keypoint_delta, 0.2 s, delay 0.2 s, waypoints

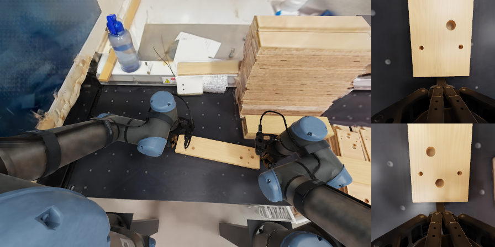R 328 724 221, -5 100 2, 22 -1 98, 0. L -63 725 308, 5 100 -1, -22 0 -98, 0. Camera 742, -1 87 49, 100 1 0

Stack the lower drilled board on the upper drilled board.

R496500501500500504498500495 L505500498500501501500501501
